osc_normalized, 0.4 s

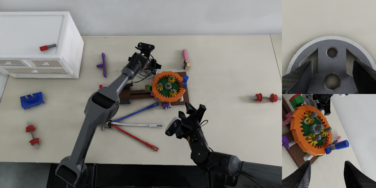R 240 -127 202, 87 15 -48, 49 -45 75, 41. L 547 23 25, 47 -14 -87, -28 -96 0, 50. Camera -11 4 989, 37 5 -93, 2 -100 -4

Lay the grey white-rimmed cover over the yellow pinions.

[0.000, 0.000, 0.000, 0.000, 0.000, 0.000, 0.15, 0.019, -0.005, -0.034, 0.000, 0.000, 0.000, -0.03]
